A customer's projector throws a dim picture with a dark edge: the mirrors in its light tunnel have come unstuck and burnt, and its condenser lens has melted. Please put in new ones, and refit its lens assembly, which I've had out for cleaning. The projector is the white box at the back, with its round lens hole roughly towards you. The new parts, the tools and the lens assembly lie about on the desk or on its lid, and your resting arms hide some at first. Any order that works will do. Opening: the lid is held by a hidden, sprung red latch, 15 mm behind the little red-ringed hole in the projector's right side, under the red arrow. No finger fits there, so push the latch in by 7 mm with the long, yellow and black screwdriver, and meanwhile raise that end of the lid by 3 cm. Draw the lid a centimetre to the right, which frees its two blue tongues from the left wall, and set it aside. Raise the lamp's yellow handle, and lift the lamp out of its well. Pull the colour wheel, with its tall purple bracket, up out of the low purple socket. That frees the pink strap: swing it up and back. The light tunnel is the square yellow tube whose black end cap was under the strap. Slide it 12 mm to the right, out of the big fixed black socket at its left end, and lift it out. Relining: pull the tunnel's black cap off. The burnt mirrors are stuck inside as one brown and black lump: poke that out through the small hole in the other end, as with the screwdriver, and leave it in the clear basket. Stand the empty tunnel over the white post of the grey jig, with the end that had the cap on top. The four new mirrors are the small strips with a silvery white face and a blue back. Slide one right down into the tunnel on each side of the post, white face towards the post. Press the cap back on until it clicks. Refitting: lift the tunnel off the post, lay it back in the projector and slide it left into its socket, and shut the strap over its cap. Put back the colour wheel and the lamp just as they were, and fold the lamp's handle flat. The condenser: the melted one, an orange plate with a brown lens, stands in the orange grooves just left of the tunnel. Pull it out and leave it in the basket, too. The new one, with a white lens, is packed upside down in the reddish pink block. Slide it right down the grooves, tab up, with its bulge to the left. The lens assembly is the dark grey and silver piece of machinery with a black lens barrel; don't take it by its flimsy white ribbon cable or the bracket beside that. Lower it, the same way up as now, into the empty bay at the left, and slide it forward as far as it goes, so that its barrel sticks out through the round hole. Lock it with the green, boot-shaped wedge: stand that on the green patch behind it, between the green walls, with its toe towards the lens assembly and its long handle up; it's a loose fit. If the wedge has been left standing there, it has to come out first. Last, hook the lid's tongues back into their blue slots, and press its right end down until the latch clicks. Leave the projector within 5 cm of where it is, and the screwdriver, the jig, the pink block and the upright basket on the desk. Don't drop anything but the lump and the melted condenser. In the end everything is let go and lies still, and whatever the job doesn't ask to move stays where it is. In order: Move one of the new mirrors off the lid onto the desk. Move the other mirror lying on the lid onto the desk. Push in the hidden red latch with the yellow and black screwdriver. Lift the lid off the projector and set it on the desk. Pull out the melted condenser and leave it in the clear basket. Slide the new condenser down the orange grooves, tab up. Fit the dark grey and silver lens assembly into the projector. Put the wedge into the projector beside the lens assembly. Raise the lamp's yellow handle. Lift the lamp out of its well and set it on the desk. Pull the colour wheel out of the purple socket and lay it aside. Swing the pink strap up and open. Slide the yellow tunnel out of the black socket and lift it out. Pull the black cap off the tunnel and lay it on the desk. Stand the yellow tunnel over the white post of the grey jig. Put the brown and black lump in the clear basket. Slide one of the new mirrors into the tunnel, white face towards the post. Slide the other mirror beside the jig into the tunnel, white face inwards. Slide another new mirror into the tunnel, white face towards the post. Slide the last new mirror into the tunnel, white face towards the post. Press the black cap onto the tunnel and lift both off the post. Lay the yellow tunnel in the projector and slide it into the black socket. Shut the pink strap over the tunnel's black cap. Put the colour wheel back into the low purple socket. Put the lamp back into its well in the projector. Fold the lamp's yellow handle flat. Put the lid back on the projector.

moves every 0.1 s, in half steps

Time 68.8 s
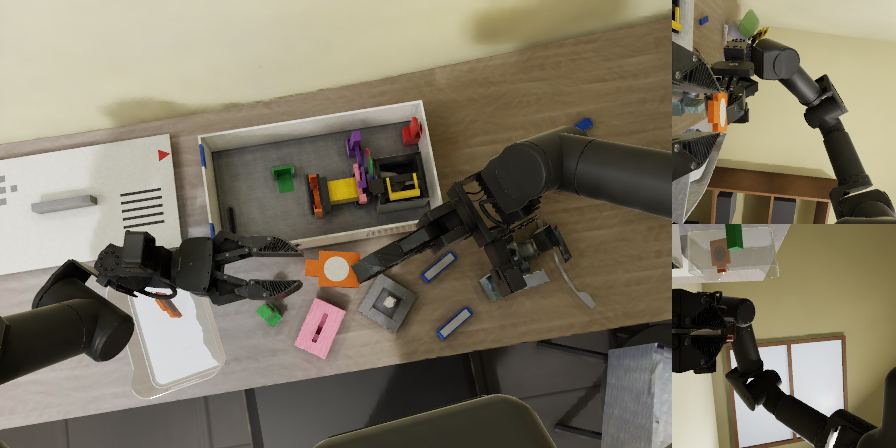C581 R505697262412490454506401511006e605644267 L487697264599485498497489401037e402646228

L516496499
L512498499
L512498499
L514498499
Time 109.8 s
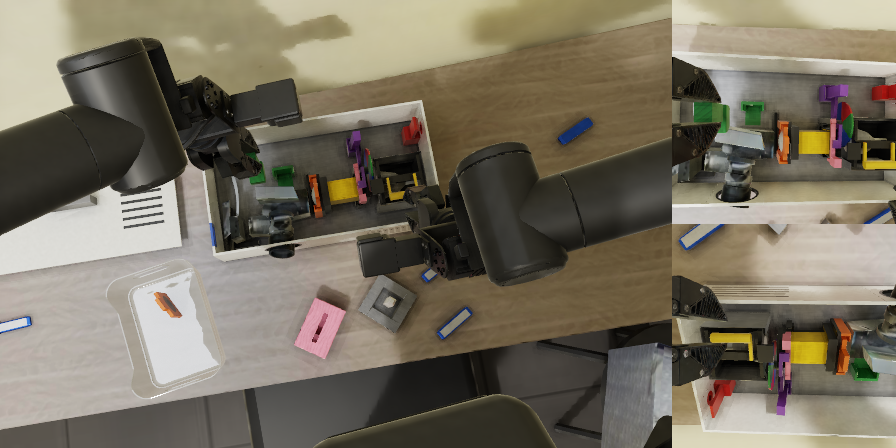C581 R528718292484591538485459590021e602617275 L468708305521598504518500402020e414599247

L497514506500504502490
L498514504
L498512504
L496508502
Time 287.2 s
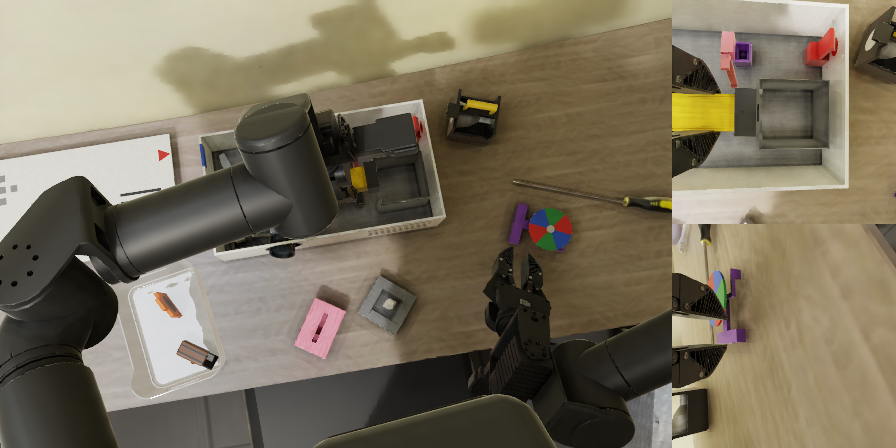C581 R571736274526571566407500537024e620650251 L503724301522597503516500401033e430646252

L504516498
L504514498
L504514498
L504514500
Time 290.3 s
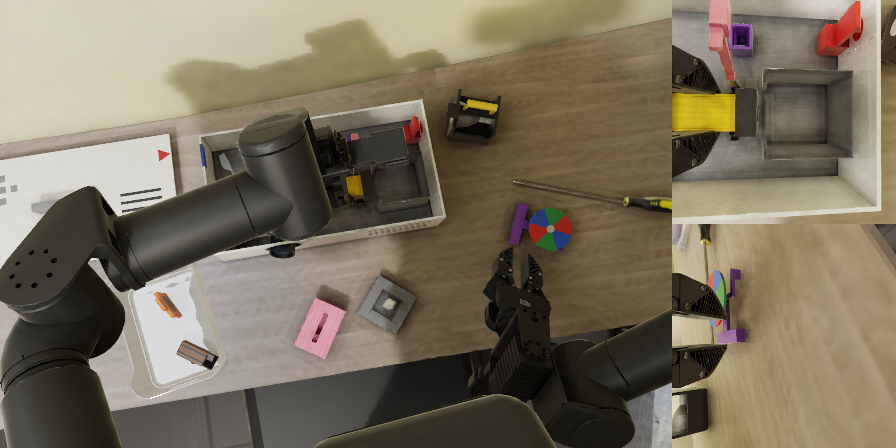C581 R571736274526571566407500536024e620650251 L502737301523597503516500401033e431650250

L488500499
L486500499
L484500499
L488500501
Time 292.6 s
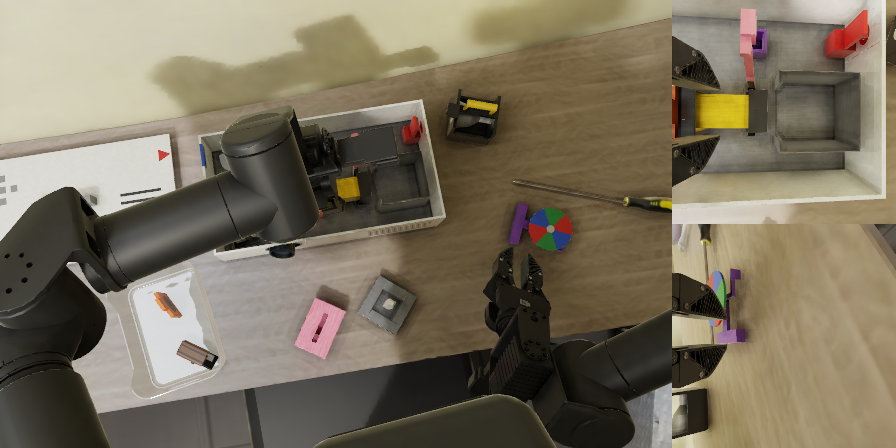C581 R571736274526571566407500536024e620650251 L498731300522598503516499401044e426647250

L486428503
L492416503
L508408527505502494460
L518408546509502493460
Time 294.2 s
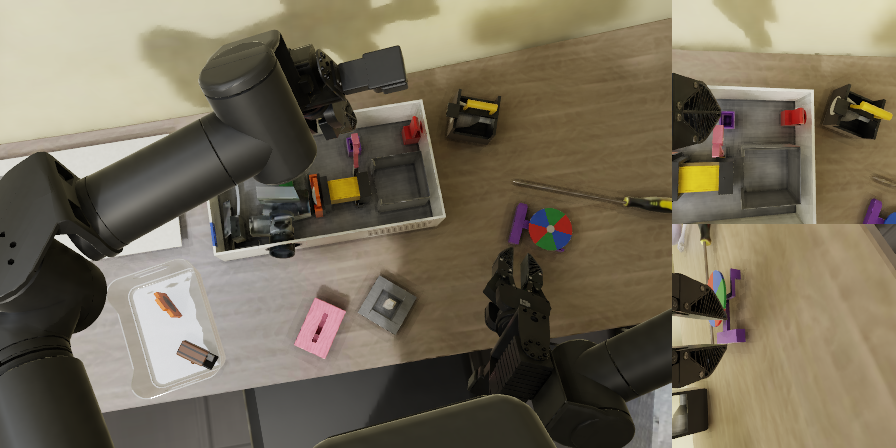C581 R571736274526571566407500536024e620650251 L504711321531594513517508402000e430638256

L511504511
L509504509
L508502505
L508500501
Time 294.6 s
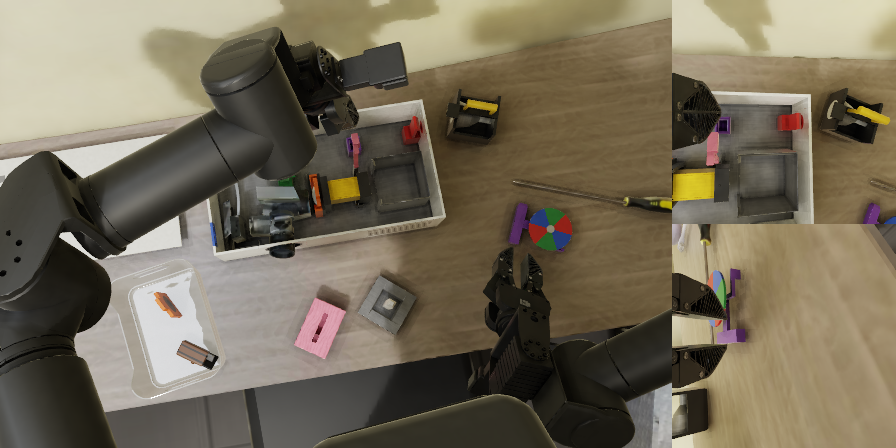C581 R571736274526571566407500536024e620650251 L504712323532594514517509402000e431638256

L506498499
L506498499
L506498499
L506498499
L506498499
L506498499
L504498498
L504498498
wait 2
L502510500
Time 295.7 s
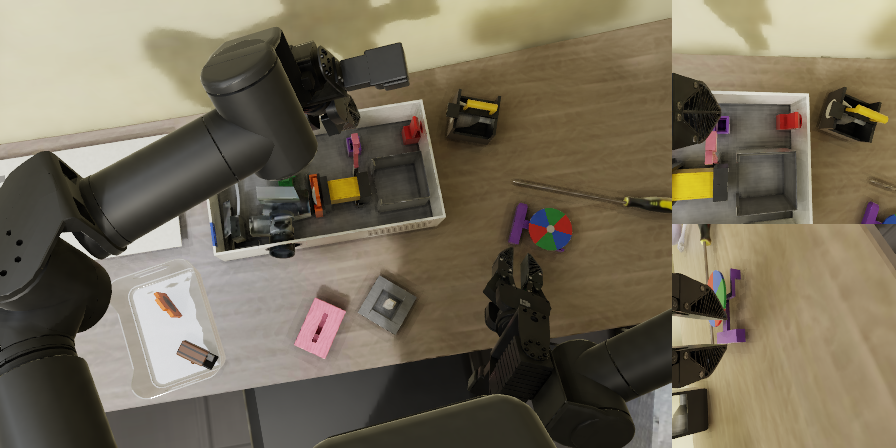C581 R571736274526571566407500536024e620650251 L505712323532594513516508402000e431639256

L502522500
L500538500
L502546500
L504528482
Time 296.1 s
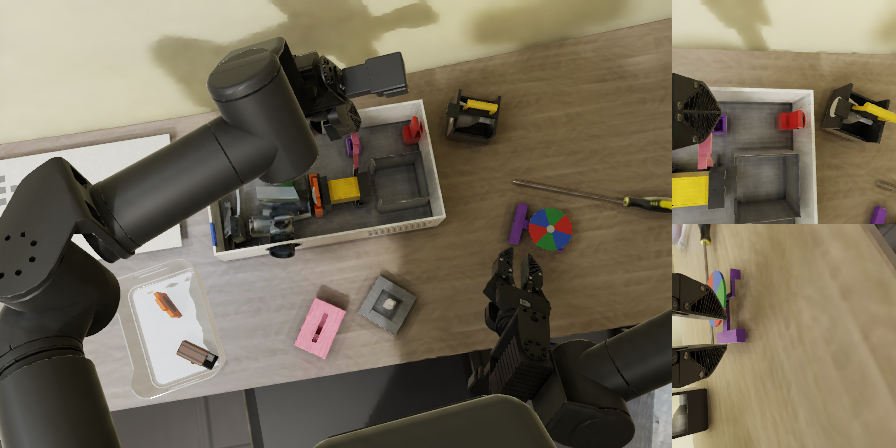C581 R571736274526571566407500536024e620650251 L505719323532594514516509402000e432642255

L505506466
L509494451
L507492446
L507492448
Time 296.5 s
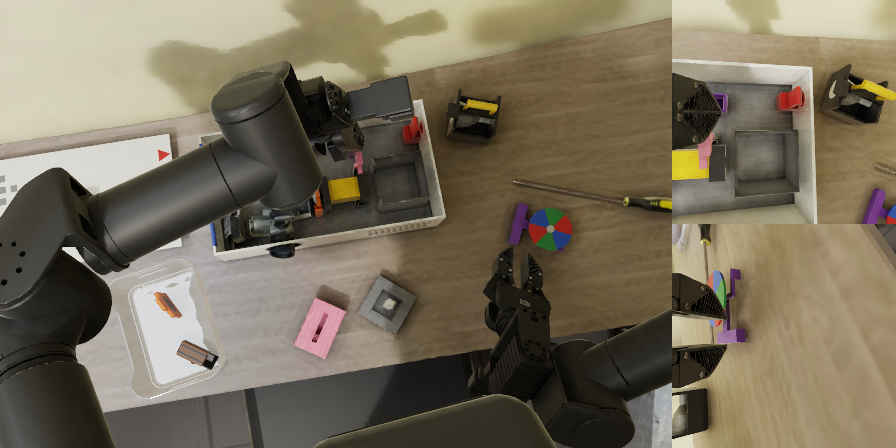C581 R571736274526571566407500536024e620650251 L507717315532594514516509402000e429643253

L507494450
L509500449
L509504449
L508512453
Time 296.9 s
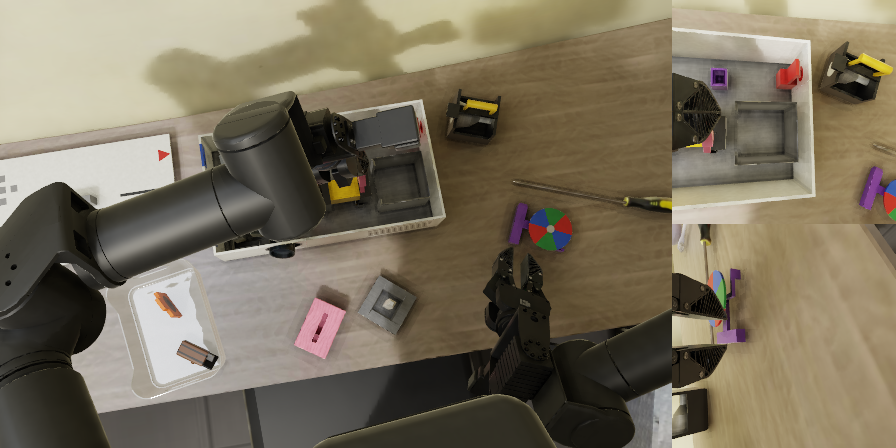C581 R571736274526571566407500536024e620650251 L508717305532594514516509402000e427646251

L506516460
L503518468
L500512482
L499512486
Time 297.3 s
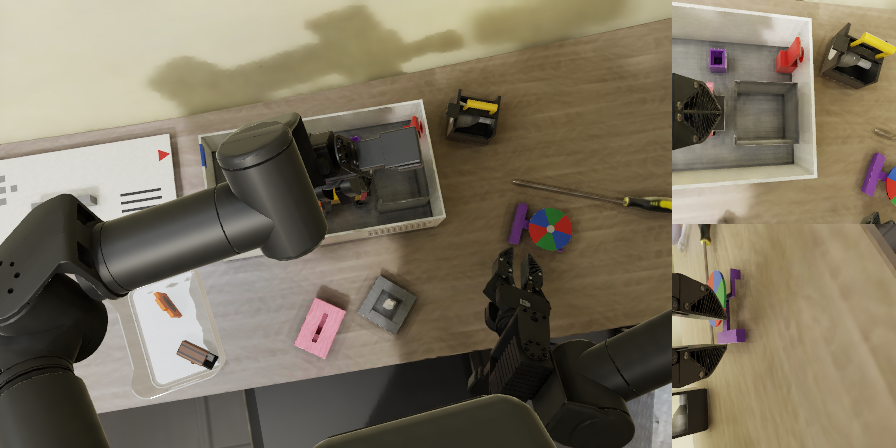C581 R571736274526571566407500536024e620650251 L509719300532594514516509402000e426649249

L499512488
L499514486e500498500
L497514488e498496502
L497512492
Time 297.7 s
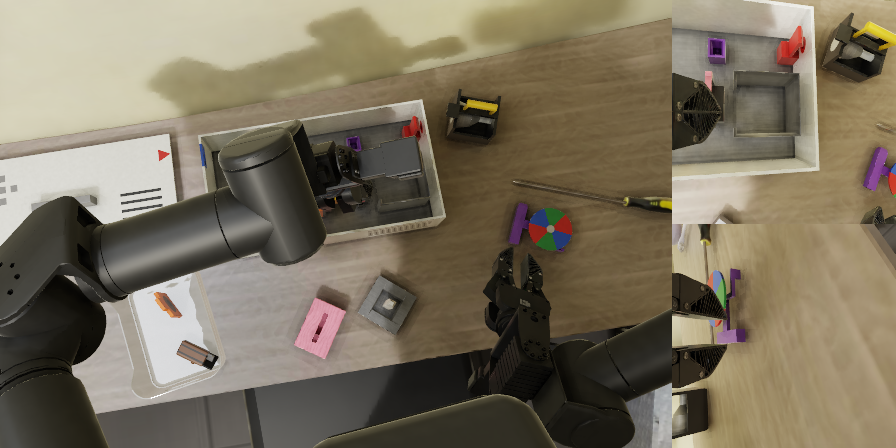C581 R571736274526571566407500536024e620650251 L510722298533594513516509402000e426649248

L497512492
L497510492
L497506494
L496504498
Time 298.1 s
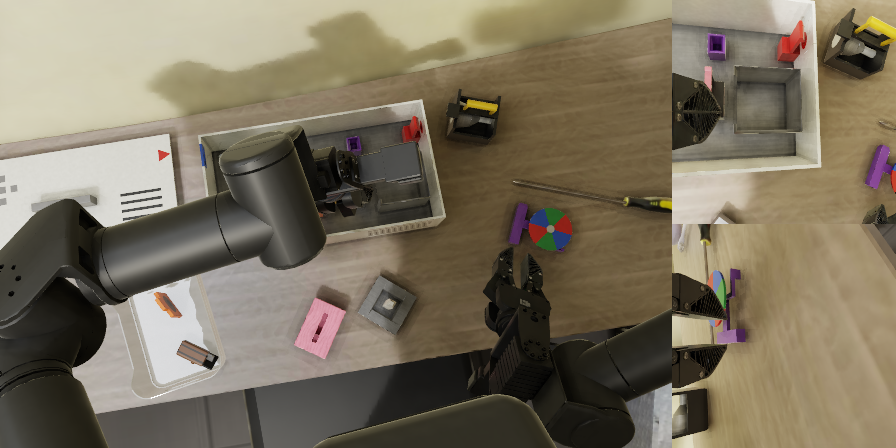C581 R571736274526571566407500536024e620650251 L510723297533594513516509402000e425650248

L496502500
L496502500
L496502500
L496502500
L496502500
L496502500
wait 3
L500504498
L500506496
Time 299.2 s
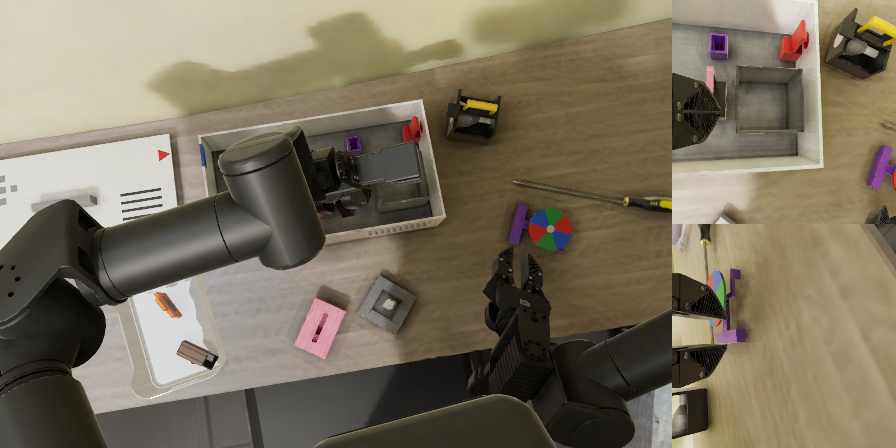C581 R571736274526571566407500536024e620650251 L509723297532594513516509402000e425650248

L501510494
L501512494
L503514494
L503514494e502496502
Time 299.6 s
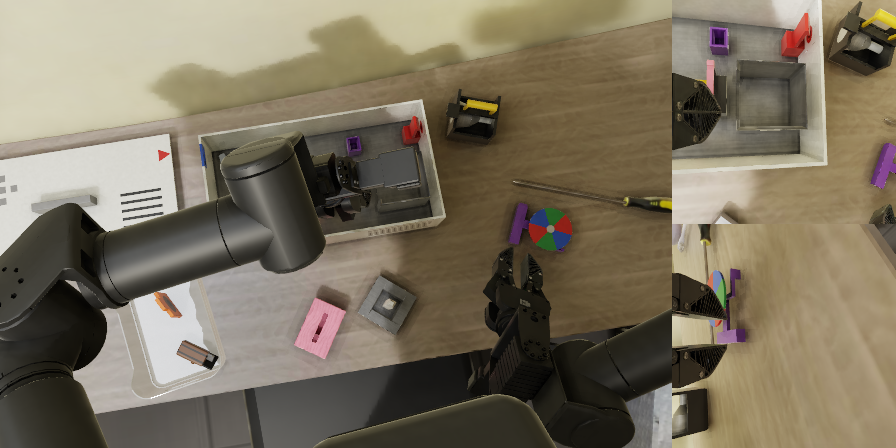C581 R571736274526571566407500536024e620650251 L509725296532594514516509402000e425651247

L502508496e502494504
L500504498
L500500500
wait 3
L502492502
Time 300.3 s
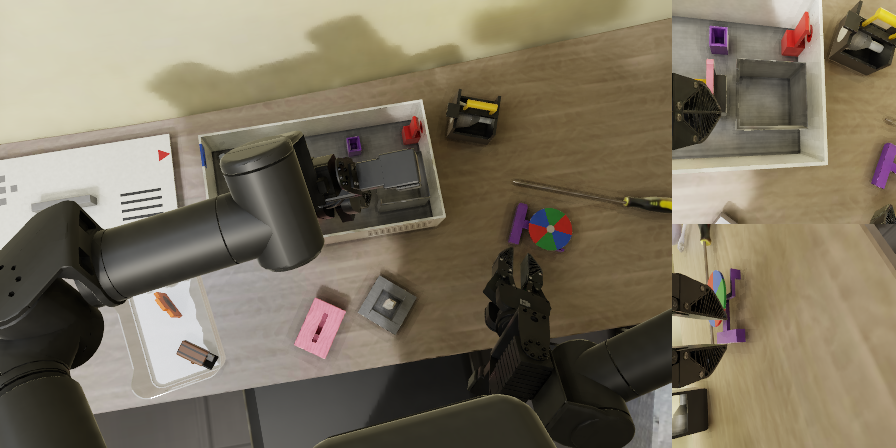C581 R571736274526571566407500536024e620650251 L509726296532594513516508402000e426650248

L504484502
L518490520497500508500
L533500535495500514500
L536508541495500514500
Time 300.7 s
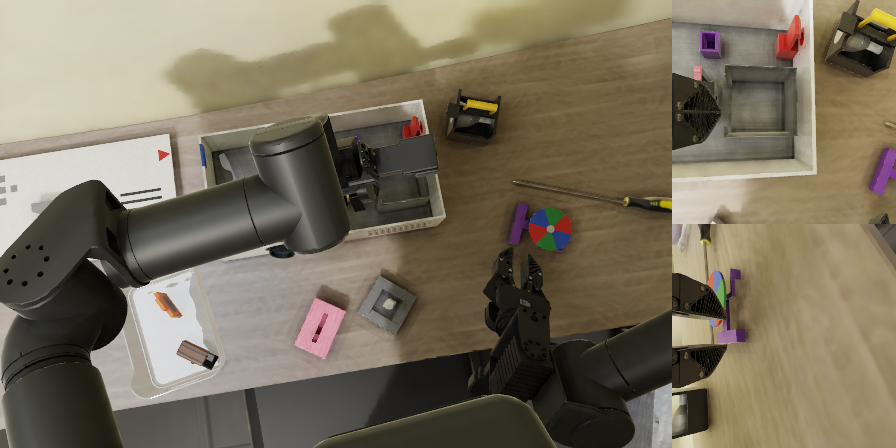C581 R571736274526571566407500536024e620650251 L513725299526596510516506401000e433648253

L525512538495498514500
L518510528497498510500
L510514517
L505520509e511490507
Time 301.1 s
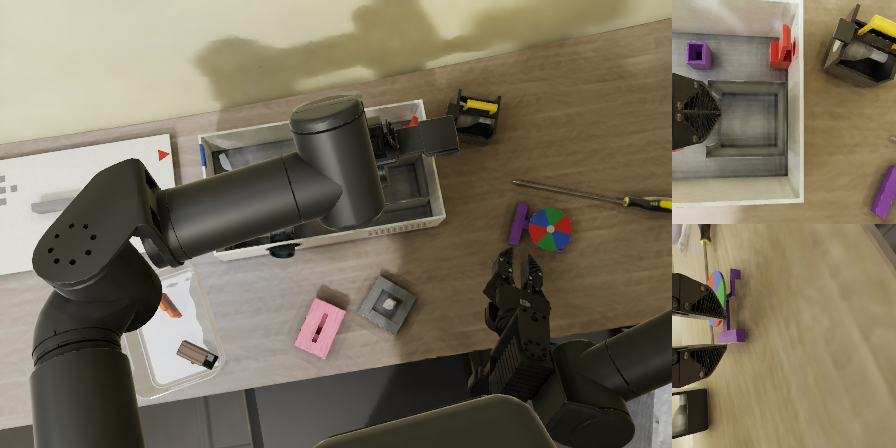C581 R571736274526571566407500536024e620650251 L516729304521597508517505402000e442645257

L504520502e508492505
L501506506
L504506504
L504510502
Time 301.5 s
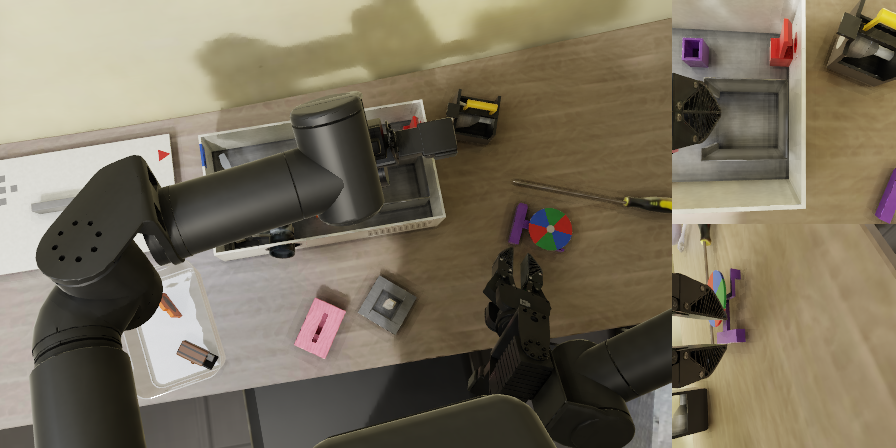C581 R571736274526571566407500536024e620650251 L516731304521597508517505402000e443645257

L504514500
L504514500
L504512500
L504506500
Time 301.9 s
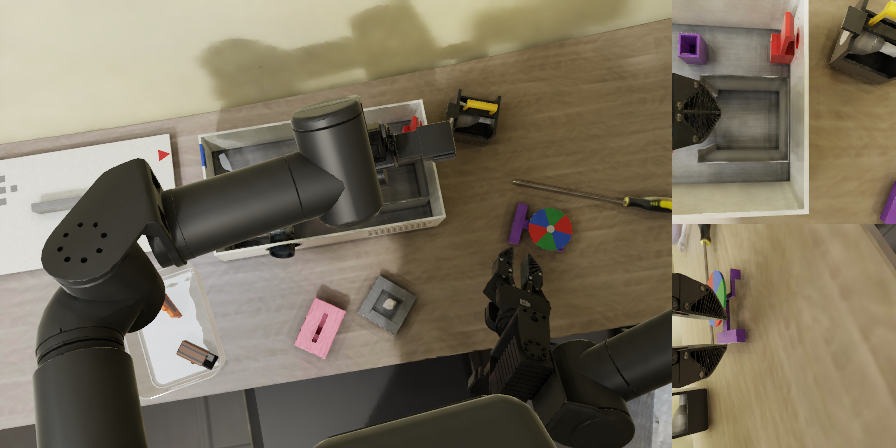C581 R571736274526571566407500536024e620650251 L516734304521597508517504402000e443646257

L504502500
L504500502
L504500502
hold
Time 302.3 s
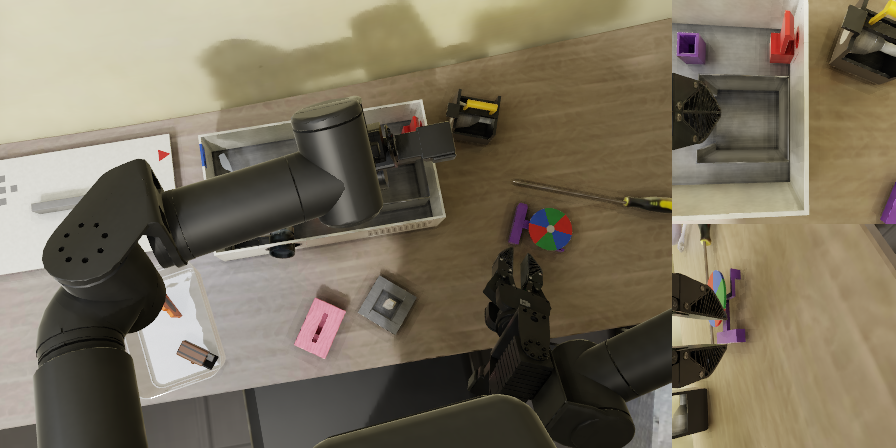C581 R571736274526571566407500536024e620650251 L516734304521597508517505401000e443646257

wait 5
L500498500
L498498500
L494498499
L490500499
L490500501
L490500499
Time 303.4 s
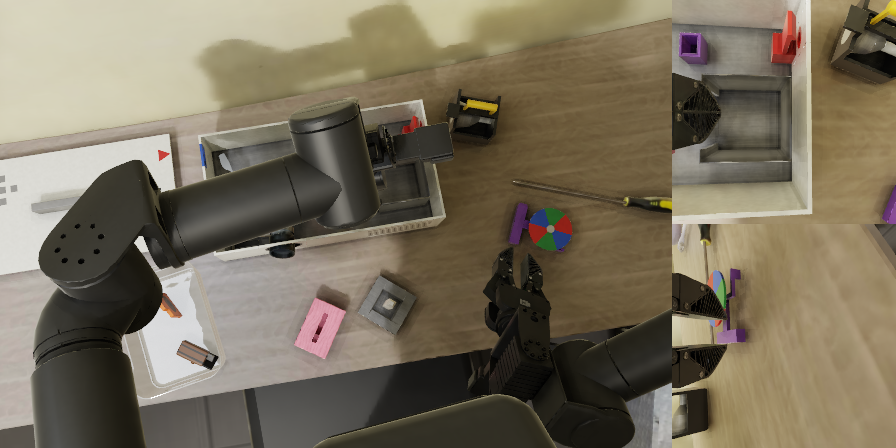C581 R571736274526571566407500536024e620650251 L515734304521597508516505401000e442646257

L490500499
L490500499
L492498499
L494498499e498490504
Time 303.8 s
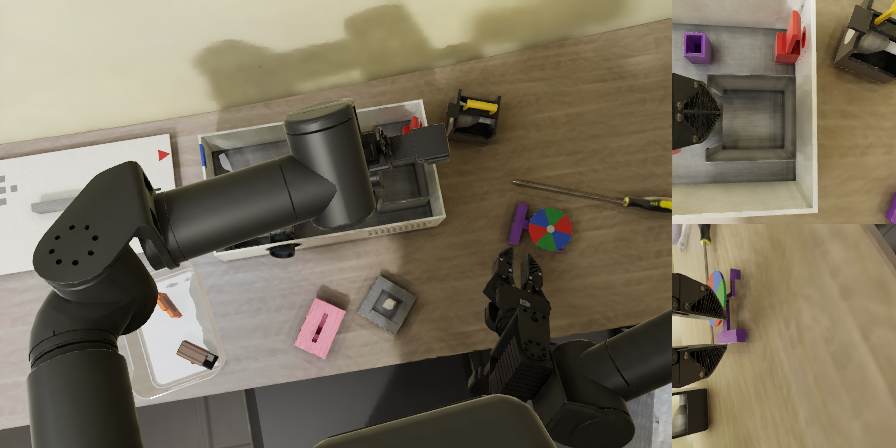C581 R571736274526571566407500536024e620650251 L514734304521597508516505401000e441646256

Le500490504
L496500504
L496500502
hold
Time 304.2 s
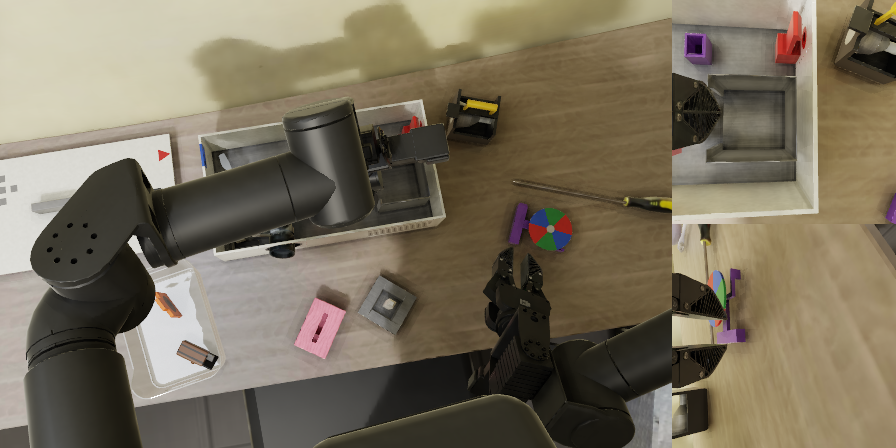C581 R571736274526571566407500536024e620650251 L514734304521597508516505401000e441645257

hold
R502506504502498500500 L500500500
R505512509502496500500 L502500500
R511520515500494500500e518494484 L506498503
R512524519500492500500e522492480 L508494501
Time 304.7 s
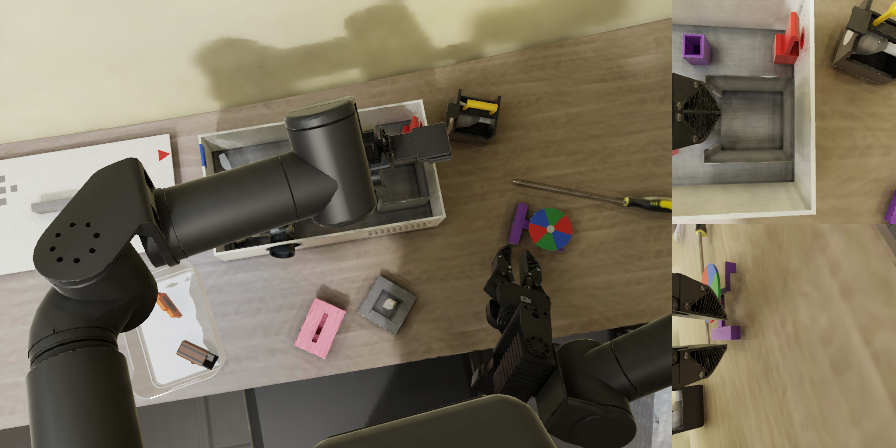C581 R572739276523571567405499532024e621650250 L515734304521597509516505401000e442645257

R514522519 L506478501
R513518515500496498500 L502466500
R509514515500494498500 L502464502
R507508509 L500478502
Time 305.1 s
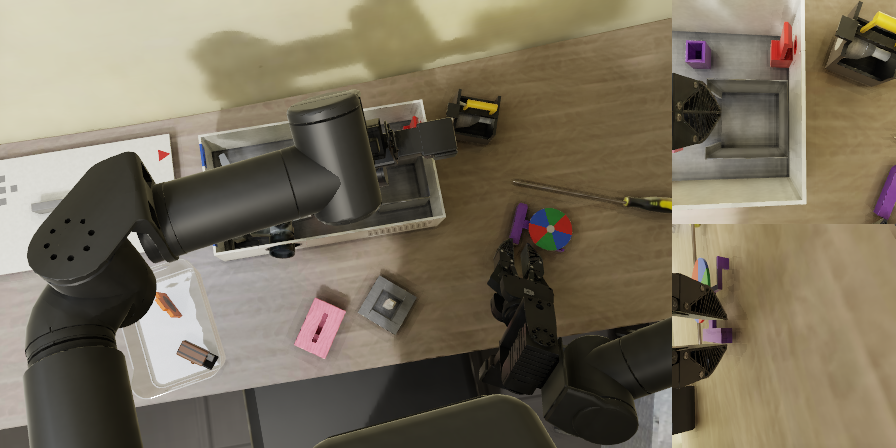C581 R574742278521571568404500529024e623649248 L516729304521597509516505401000e442642258

R504502504 L498484500
L498482498e497478508
Re507500489 L498482500e497476508
Re509502489 L495482508
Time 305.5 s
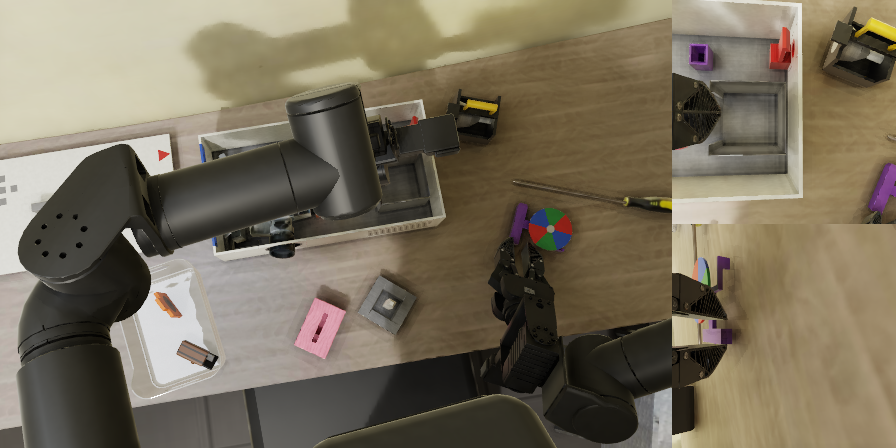C581 R574743279521570568404501529024e624649248 L516725304521597508516505401000e441639259

L496486502
L498484500
L498486502
L498490500
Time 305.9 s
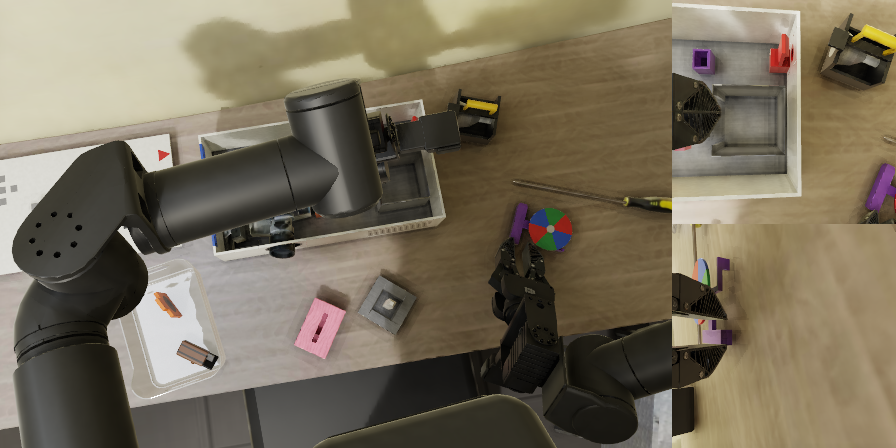C581 R574743279521570568404500529024e624649247 L516723304521597509516505401000e441638259

L498496498
hold
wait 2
R502502502
R503506506
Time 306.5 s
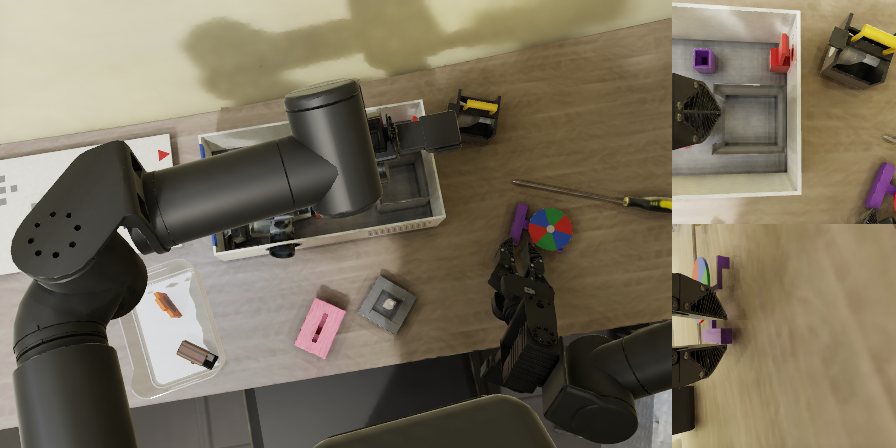C581 R574743279520571568404500529024e624649247 L515723304521597508516505401000e441638259

R505508509
R505508512
R503508512
R503506512
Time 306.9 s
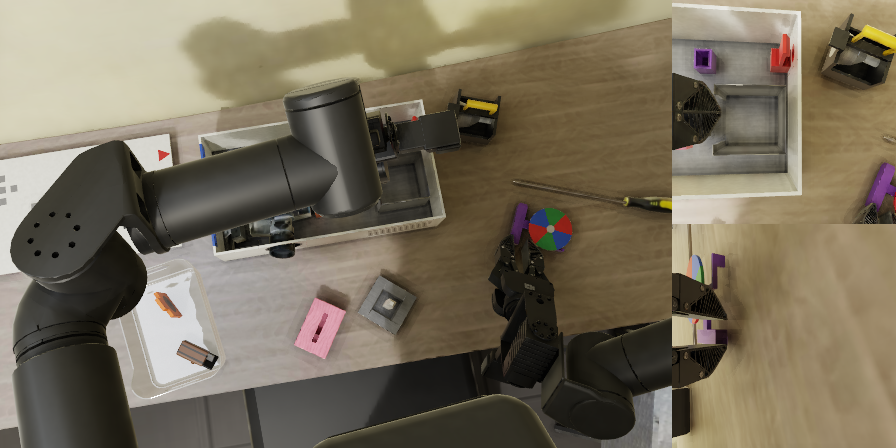C581 R574745280521571568404500529024e624649247 L515723304521597508517505402000e441638259

R503508512
R503508512
R500500500
R500500500
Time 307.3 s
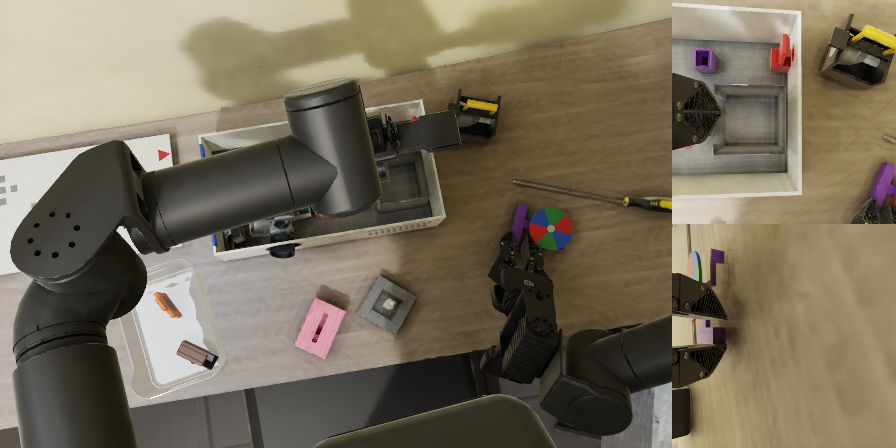C581 R575745282521570568404500529024e624649248 L515723304521597508517505402000e441638259

hold
hold
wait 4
R504498504500498502500
R505496509
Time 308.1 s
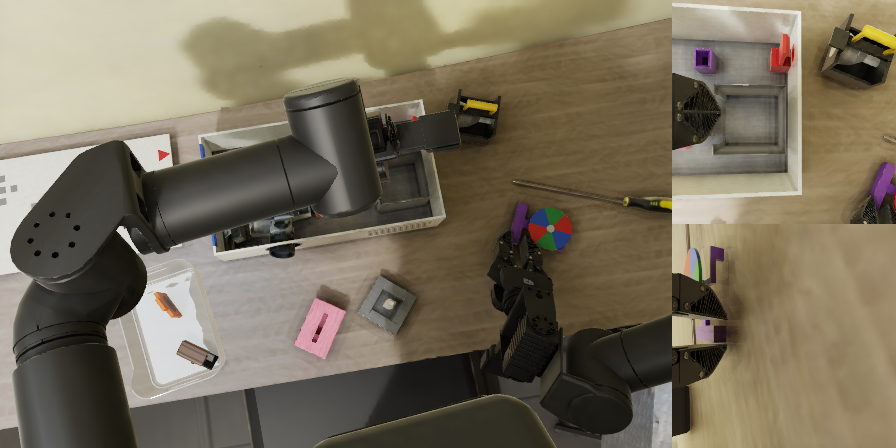C581 R574745282519571568404499528024e624649248 L515723304521597508517505402000e441638259

R508496505500500500476
R502498502500500500476
R500498500500500500485
R500498498500500500486
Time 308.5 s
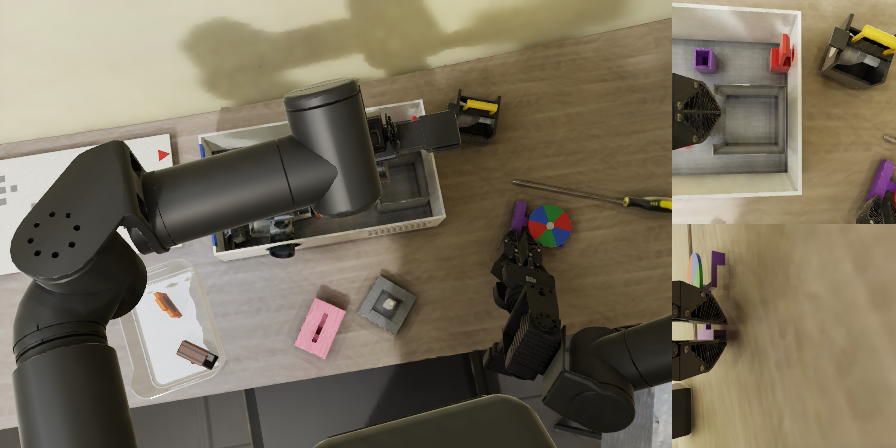C581 R575745283519571568404500528016e625648247 L515723304521597508517505402000e441638259

R500500498500500500486
R500500498500500500486
R500490498
R500482498
R502476500
R502476502
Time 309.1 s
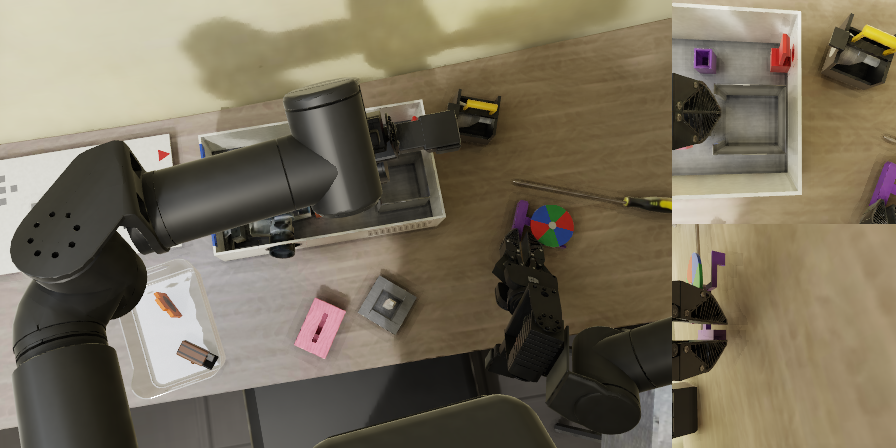C581 R575742283519571568404500528016e626646247 L515723304521597508517505402000e441638259

R502484502
R500492500
hold
hold
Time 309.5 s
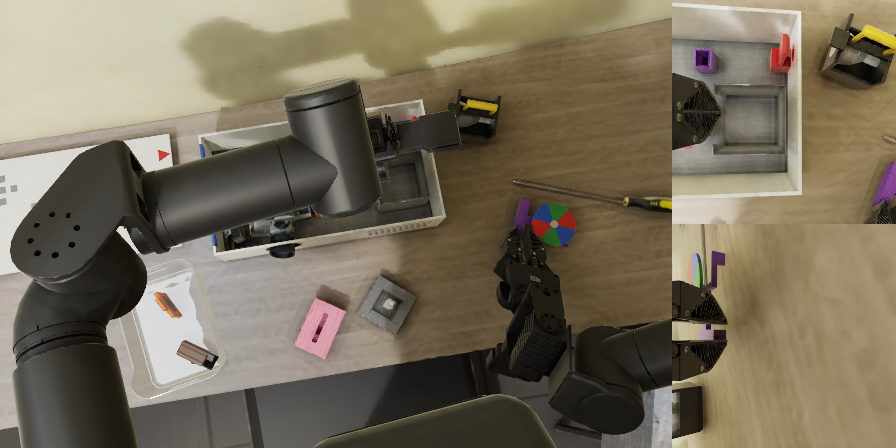C581 R575740283519571568404500528016e627645247 L515723304521597508517505402000e440638259

hold
R498474502498502502490 L476496500500500502532
R494450503498504504490 L450492497500500502532
R481440514493508511490 L432492498500500504526
R472446520489510515490 L428492495498502504510
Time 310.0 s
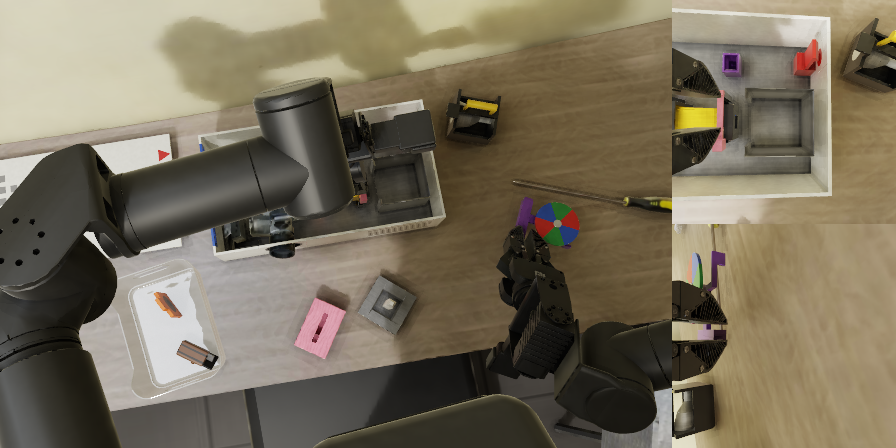C581 R573733283519575563405497532016e630639246 L505721303519598507516504401030e433635258

R463440529488512517490 L428490495
R476460522495508512490 L452492502
R474462524495508514490 L454494500502500502500
R472466520487510515490 L442494495500500504500
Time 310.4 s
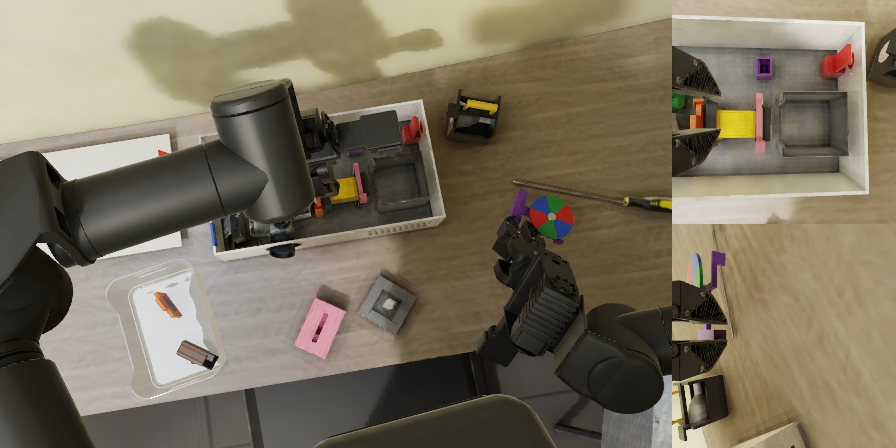C581 R568726286516582554408492539016e632634246 L494720302518598507516504401032e424631255

R461450531490512519490 L424494497
R476464524497508512490 L456496500
R476468522495508512490 L454498500
R472470520487510515490 L442496495500502502500e464474481
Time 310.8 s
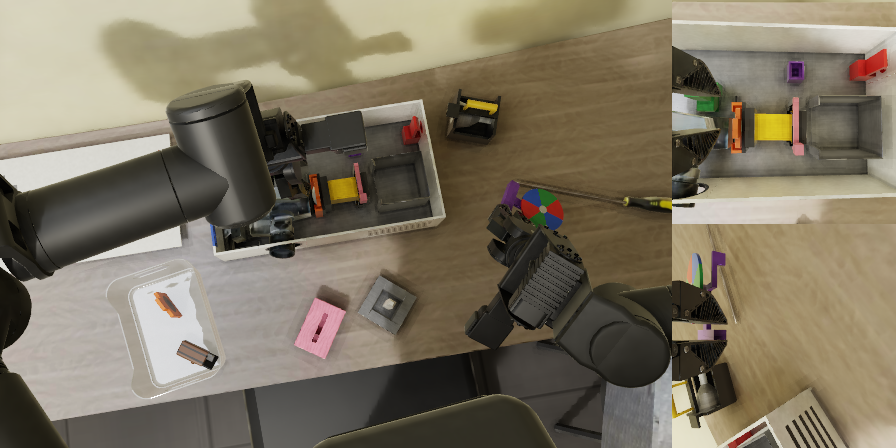C581 R563720289512588546412487547016e632630247 L483719302517598506516504401032e417628251

R461456531490510517490 L422496497499500506500e458470474
R476468524497508512490 L454496498
R474474522495508512490 L454498500
R470476519487510515490 L440498497500500502500
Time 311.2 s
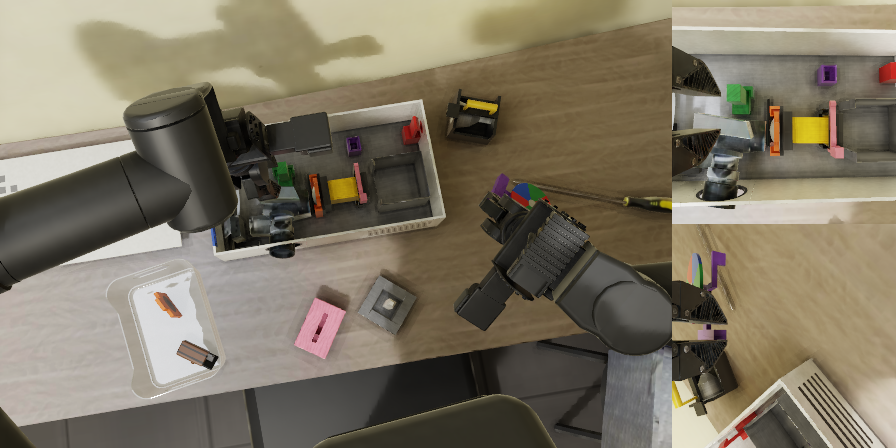C581 R558715291507592538417484554016e631627249 L471718301515599506516503401032e410624246

R461464533490512517490 L420498497500498504500
R478474526497508510490 L454500498
R478480522495508512490 L454500498500500502500
R474482520487510515490 L442502495498502502500
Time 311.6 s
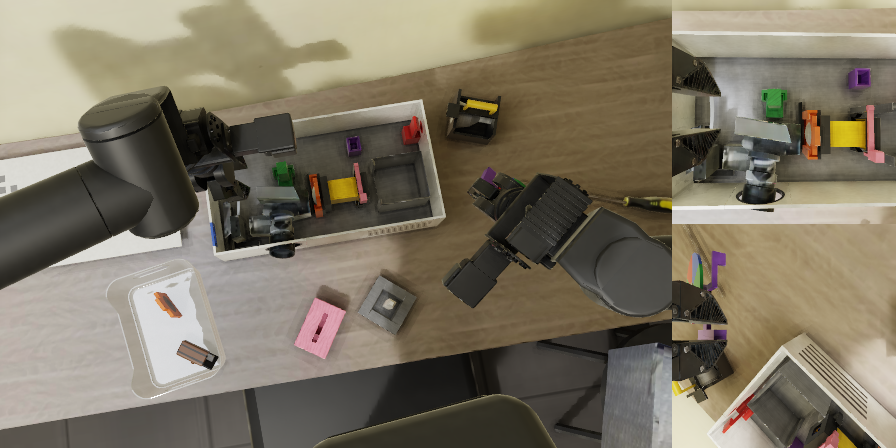C581 R552712294500595530423481561016e630625251 L460718300514599505516503401032e404621241

R467472533488512517490 L422502497498500504500
R478478526495508510490 L452502500
R478482522495508510490 L452502500
R472486518489512515490 L440504497500500504500
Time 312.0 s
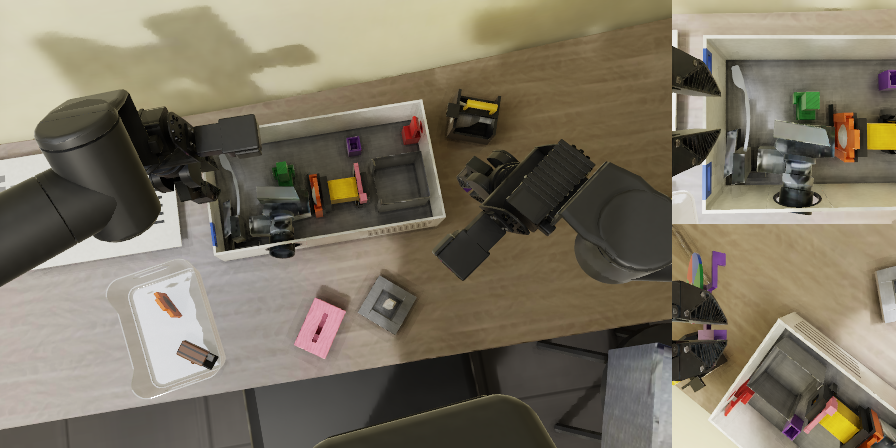C581 R547708298493597523429479567016e629624253 L449718300512599504516502401032e400619236

R465480529488512517490 L420506495
R480488520493508509490 L454502498e482508474
R480490520493508511490 L450504497500500502500e482510474
R472492518487512515490 L442508495500502502500
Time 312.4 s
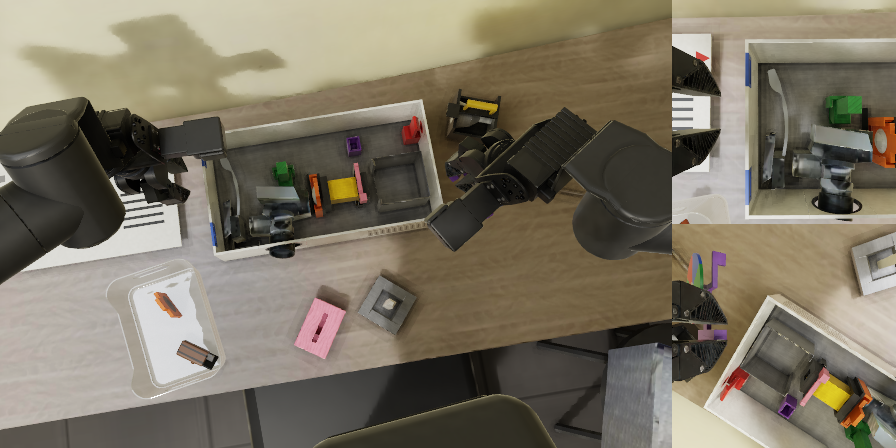C581 R542706301486598516436479574016e627623255 L437718299510599504515502401032e396620230

R467488527488514517490e486494519 L422510493498498504500
R478492520493508509490 L452506498
R482492520493506509490 L452506500
R472494518487510515490 L440510497500502504500
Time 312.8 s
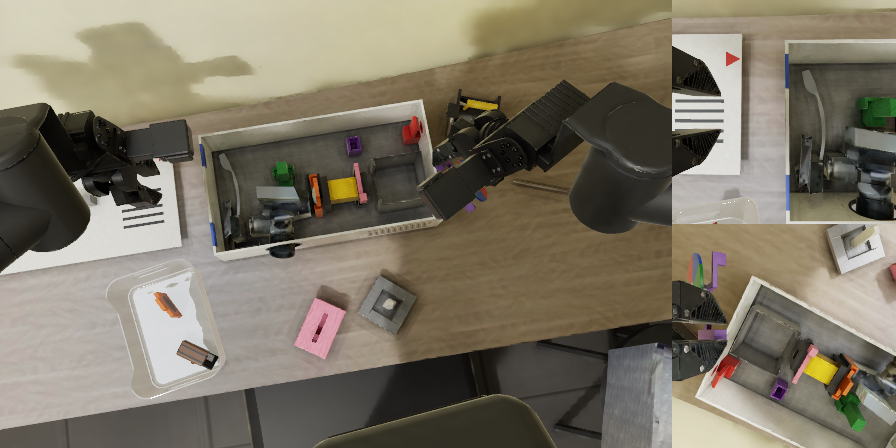C581 R537705304477597509443479580016e625623258 L426720298509600503515501401032e393619226

R468492525486514517490 L420512495
R478496518493508509490 L454508496
R480498516493508509490 L450508495
R472500518487510515490 L440512497498500504500
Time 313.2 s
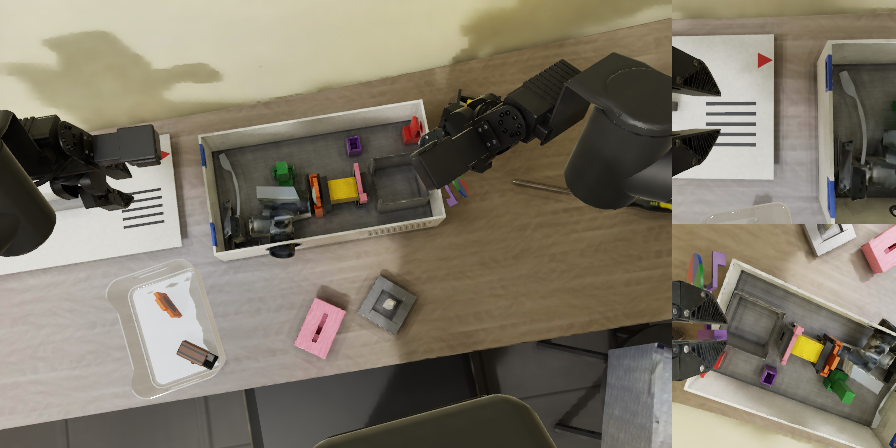C581 R531704307469595503451481585016e623624260 L414721297507600502515501401032e391620222

R468498525486512517490 L420516495497498506500
R480500518491508509490 L454510496e495514486
R479502514491508509490 L450514493e493516483
R470502517487512515490 L442518495500500502500
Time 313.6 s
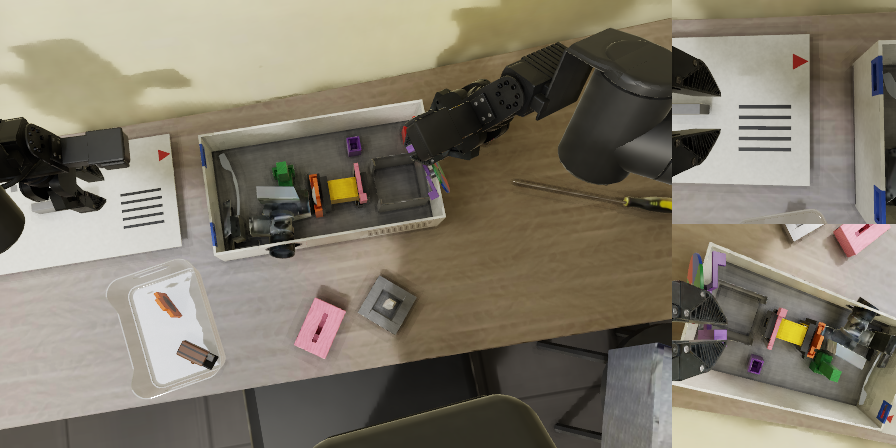C581 R526704310461592498458484589016e620626262 L403723297505600502515501401032e390622219

R468502523486514517490 L422520493
R482502516491508509490 L454514494
R481504514491508509490 L452516494498500504500
R470504517487512515490 L440520495
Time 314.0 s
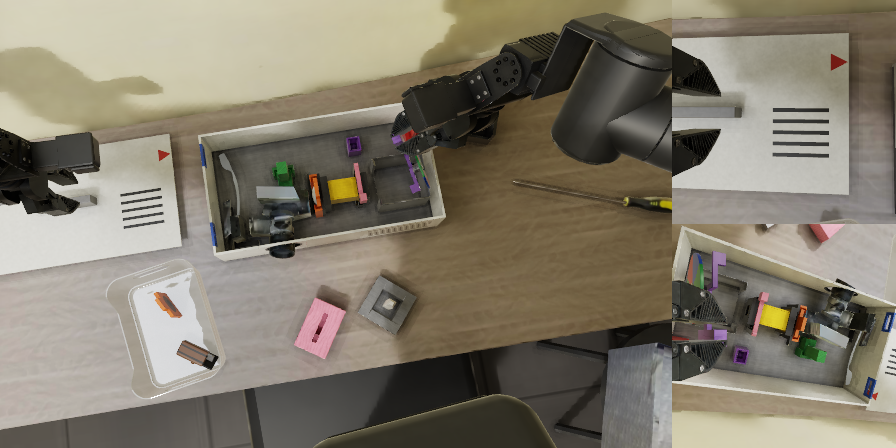C581 R521704314452588494466488593016e618629264 L392726296504600502515501401032e390623218

R468506521486512517490 L430522492
R481504514491508511490 L452516494498498504500
R476506516489510511490 L482508498
R470506519487512515490 L500504500
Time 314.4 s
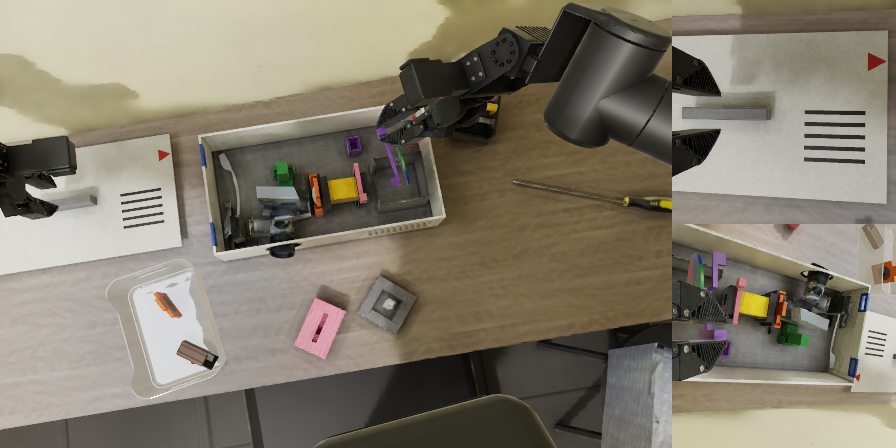C581 R515705317443582490474493596016e614632265 L384728295502600501516500401032e390624219

R470508521487512515490
R483508514491508509490
R487510511493506507490
R487510509493506505490
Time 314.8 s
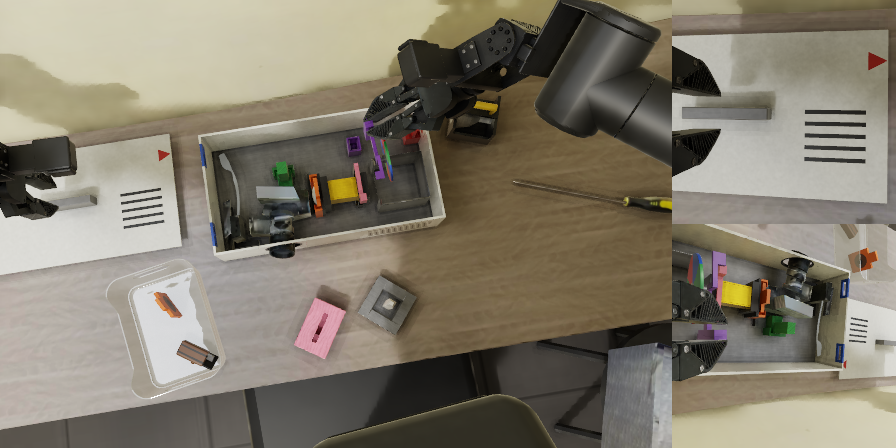C581 R512707319437577488479498598016e611635267 L384728295502600500516500401032e390624219

R489512507495504506490e489504505
R489510507495504506490
R493512507496504504490
R491508507496504504490
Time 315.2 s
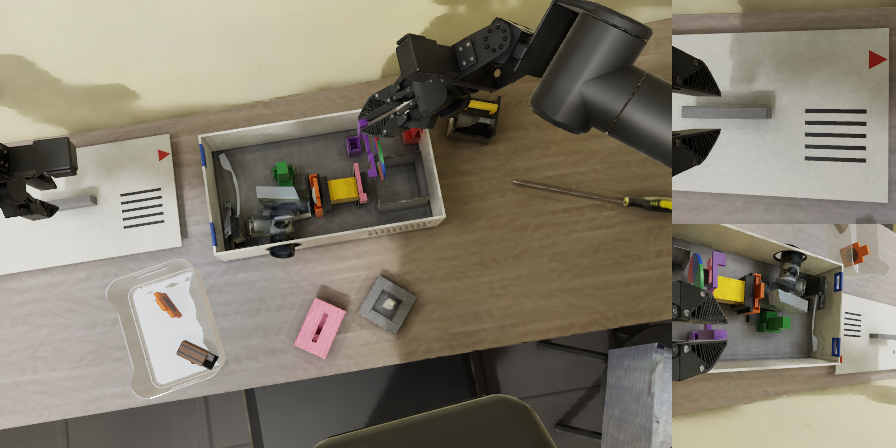C581 R510709320434574487482501598016e610636267 L384729295502600500516500401032e390624219

R489510505495504506490
R493506505
R498504502
hold
